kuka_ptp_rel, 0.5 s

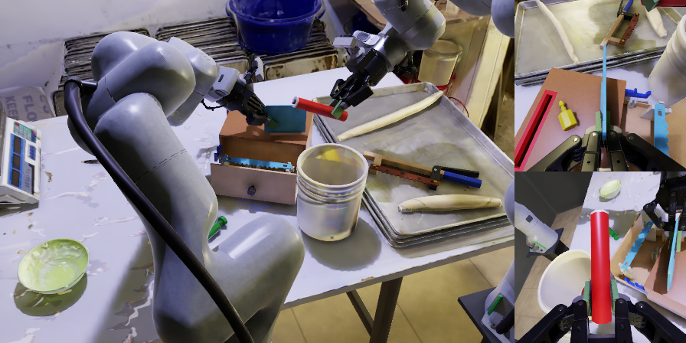R joints -3 21 6 -110 53 96 -108, 517 -80 243, -33 80 -50, 92 15 -37, 27. L joints 32 50 -50 -95 -16 125 106, 628 39 160, -19 -74 -64, -97 24 1, 4. Camera -482 407 966, 74 -22 -64, -29 -96 -1

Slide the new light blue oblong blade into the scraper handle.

R: GRIP(0.5)
L: PTP_REL {A1 1.83, A2 -5.74, A3 -0.95, A4 0.96, A5 -5.22, A6 -7.00, A7 -7.22}
L: GRIP(0.5)
